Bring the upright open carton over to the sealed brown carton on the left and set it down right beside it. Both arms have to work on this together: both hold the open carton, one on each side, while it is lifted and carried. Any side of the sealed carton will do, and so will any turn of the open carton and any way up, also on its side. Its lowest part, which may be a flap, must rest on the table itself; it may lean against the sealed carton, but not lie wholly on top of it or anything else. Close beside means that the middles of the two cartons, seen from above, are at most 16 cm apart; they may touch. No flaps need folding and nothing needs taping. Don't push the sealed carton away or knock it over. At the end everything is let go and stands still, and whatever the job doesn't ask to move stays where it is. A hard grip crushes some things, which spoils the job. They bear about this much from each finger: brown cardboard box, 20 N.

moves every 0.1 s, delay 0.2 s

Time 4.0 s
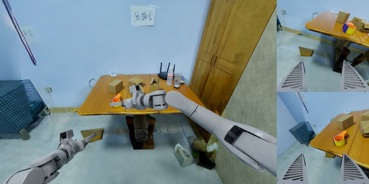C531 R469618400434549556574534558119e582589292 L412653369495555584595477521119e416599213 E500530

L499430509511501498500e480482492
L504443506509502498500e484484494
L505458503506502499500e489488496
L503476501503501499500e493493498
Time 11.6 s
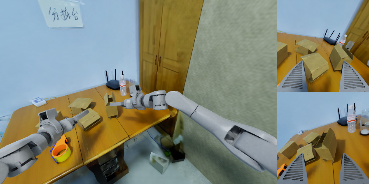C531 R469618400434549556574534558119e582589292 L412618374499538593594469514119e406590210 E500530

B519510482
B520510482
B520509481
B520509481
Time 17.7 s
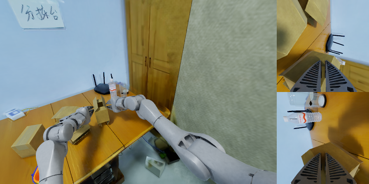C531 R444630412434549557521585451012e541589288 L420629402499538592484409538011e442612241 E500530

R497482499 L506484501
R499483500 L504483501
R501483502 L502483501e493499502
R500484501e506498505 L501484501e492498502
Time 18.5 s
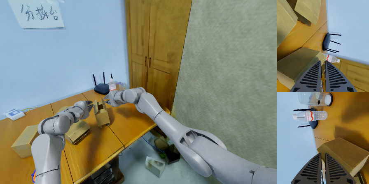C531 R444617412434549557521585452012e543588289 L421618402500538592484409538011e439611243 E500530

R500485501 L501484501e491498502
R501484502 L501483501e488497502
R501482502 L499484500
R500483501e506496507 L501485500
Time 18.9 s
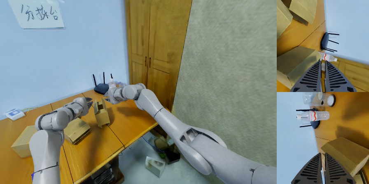C531 R444612412434549557522585452012e544587291 L422612402500538592483409538011e438611245 E500530

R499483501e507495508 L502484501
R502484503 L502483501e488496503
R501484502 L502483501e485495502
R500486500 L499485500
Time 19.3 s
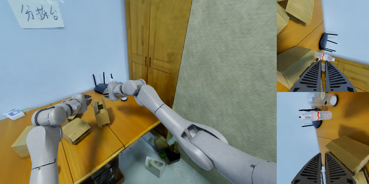C531 R444606412434549557521585451012e545586293 L422606402500538592483409538011e435610247 E500530

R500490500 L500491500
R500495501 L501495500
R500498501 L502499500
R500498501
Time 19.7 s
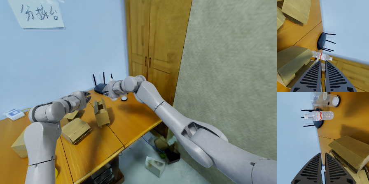C531 R443603412434549557522585452012e545585294 L422602402500538592484409538011e432609248 E500530

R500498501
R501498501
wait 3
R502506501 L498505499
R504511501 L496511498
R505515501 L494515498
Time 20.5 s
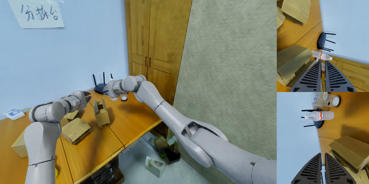C531 R444602412434549557521585452012e545585293 L422602402500538593483409537011e432609247 E500530

R503513500 L496511498e486496490
R502513500 L497511498e483495490
R502515500 L493515498
R503518499e508504500 L494517498
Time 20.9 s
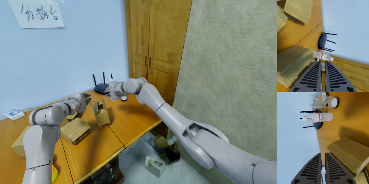C531 R445606413434549557521585452012e546586293 L421606402500537593483409537011e430609245 E500530

R502514498e508503500 L496512498
R505513502 L497512498e489496492
R503513502500501499500 L497514498500501501500e487495491
R501516499 L494517497
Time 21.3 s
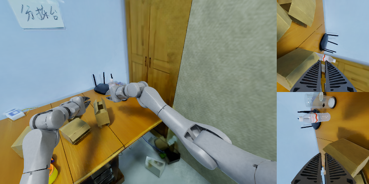C531 R447612414434549557520585451012e548587293 L419611401501537593483409537011e427608241 E500530

R501513499 L496512498
R501515498 L498511499
R500517498 L498513499
R500519498 L498516499e493497494
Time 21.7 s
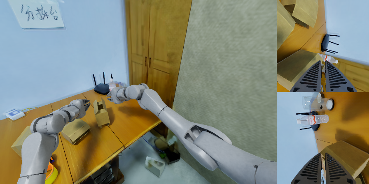C531 R448616414435549558520585451011e548588292 L418616401500538593484409537011e424607239 E500530

R500514498 L498512499e492497495
R499515497 L497513499
R499517497 L498515499
R498519496 L500517499
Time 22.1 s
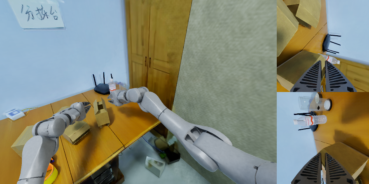C531 R448620415435549558520585451011e548588292 L417620401500538593484409537011e423606237 E500530

R498514496 L501512500
R497514496 L502512500
R496516496 L502514500
R495517495 L502515500
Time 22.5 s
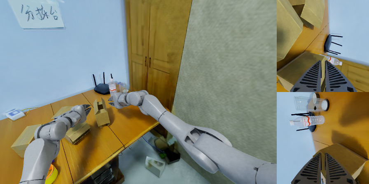C531 R449625415435549558520585451011e548589291 L417626401500538593483409537011e423606236 E500530

R495514495 L501512500
R495512495 L502511500
R495512495 L503511501
R495512495 L504511501
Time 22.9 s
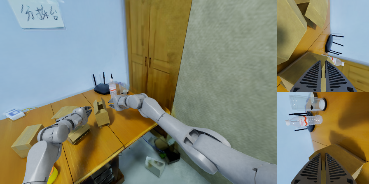C531 R448630415435549558520585451011e547589291 L417630401500538593483409537011e424607236 E500530

R495511495 L503510501
R494511495 L503508501
R495509495 L502507500
R494506495 L503504501
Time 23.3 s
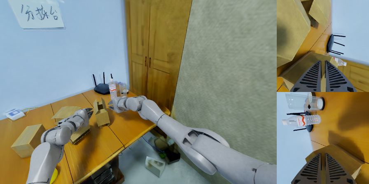C531 R447634414435549558520585451011e546589290 L418634401500538593483409537011e424607236 E500530

R493504495 L505502502
R494503495 L504501501
R495502496 L502500502
R494502496 L502500502
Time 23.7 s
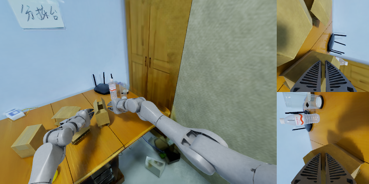C531 R445635413435549557520585451011e545589290 L420635402501538593484409538011e425607237 E500530

R495502496
R496502497 L501500501
R495503496 L503500502
R495500496 L503498502
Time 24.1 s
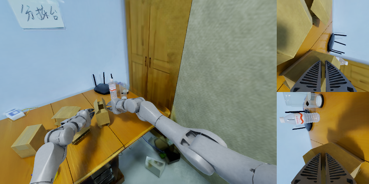C531 R444634413435549558520585451011e545589290 L421635402500538592484409538011e425607237 E500530

R496498496 L503495501
R496495495 L502492501
R496492496 L503490501
R496495496 L503493501
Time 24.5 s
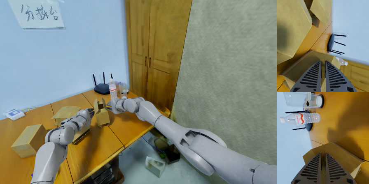C531 R444633413435549558520585451011e545589290 L421634402500538592484409538011e425608237 E500530

R496499496 L503496501
R496500496 L503498501
R496500496 L503498501
R496500496 L503498501
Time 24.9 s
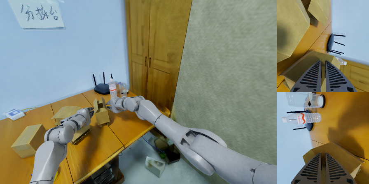C531 R444632413435549558521585451011e545589290 L420633402499538592484409538011e425608237 E500530

R496501496 L503498501
R496501496 L503498501
R496501496 L503498501
R496501496 L503498501
R496501496 L503498501
R496500496 L503498501
R497500496 L503498501
R497501496 L503498500
R497501496 L504499500
R497501496 L504499500
R497501496 L503499501
R496499496 L504496501
R496496496 L505493501
R496490496 L504488501
R496486496 L504484501
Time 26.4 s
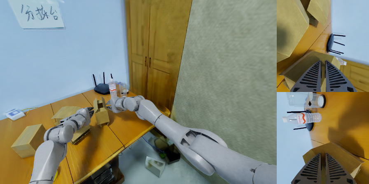C531 R444631413435549558521585451011e545589290 L420632402499538592484409538011e425607238 E500530

R496485496 L504483501
R496485497 L504483501
R496487497 L505485502
R496486497 L505484502
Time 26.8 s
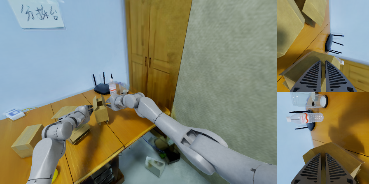C531 R444626413435550558521585451011e545589290 L420626402499539592484409538011e425607238 E500530

R497485497 L505483501
R496487497 L505484501
R496487497 L505485502
R497485497 L505483502
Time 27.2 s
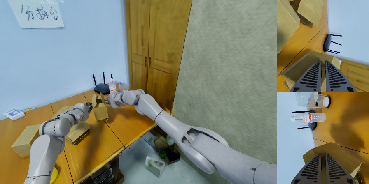C531 R444621413435549558521585451011e546588291 L420621402499539592484409538011e425607239 E500530

R496486497 L505484501
R496486497 L505484501e491496502
R496485497 L505484501e489495503
R496487497 L504485501
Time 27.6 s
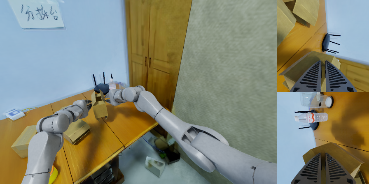C531 R444616413435549558521585451011e546588291 L420617402499539592484409538011e424607240 E500530

R496487497 L505485502
R496485496 L505484502
R496486496 L504485501
R496486496 L504485501e487493503
